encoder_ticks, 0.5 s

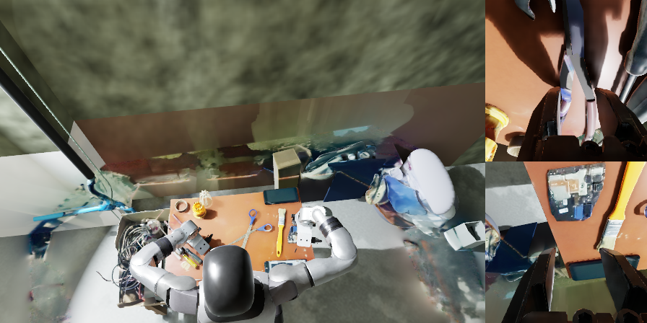R joints -62 -92 62 -4 -36 -50 44, 252 -262 100, 25 -4 -97, 20 98 1, 38. L joints -57 60 -69 -9 33 8 -75, 271 172 13, 17 18 -97, -67 74 2, 29. Camera -158 -28 1165, 56 -3 -83, -10 -100 -2
1342,999,2755,2005,1639,1481,2548,38,1402,2734,1261,1945,2422,2138,1196,29

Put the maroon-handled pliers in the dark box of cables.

1342,999,2755,2005,1639,1481,2548,39,1333,2808,1318,1848,2337,2132,1089,0
